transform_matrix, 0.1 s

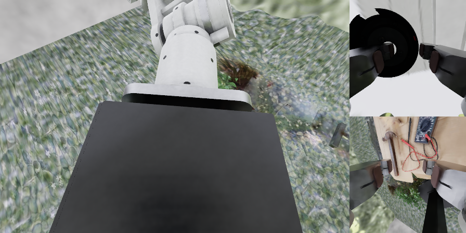R 519 -312 863, 35 30 -89, -68 -57 -46, 101. L -240 953 1332, -7 2 100, 86 -50 7, 85. Base. Head 95 62. Camera -4 64 1236, -4 47 -88, 100 9 0
right matrix: 0.641 -0.681 0.354 0.519 -0.768 -0.566 0.300 -0.312 -0.004 -0.464 -0.886 0.863; gripper: 0.101
left matrix: -0.503 0.861 -0.068 -0.240 -0.864 -0.503 0.023 0.953 -0.014 0.071 0.997 1.332; gripper: 0.085
base: 0.000 0.000 0.000
head: 1.660 1.083

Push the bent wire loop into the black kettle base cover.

right matrix: 0.641 -0.682 0.353 0.519 -0.768 -0.566 0.300 -0.312 -0.005 -0.463 -0.886 0.863
left matrix: -0.504 0.861 -0.069 -0.240 -0.864 -0.503 0.023 0.953 -0.015 0.071 0.997 1.334
head: 1.659 1.081
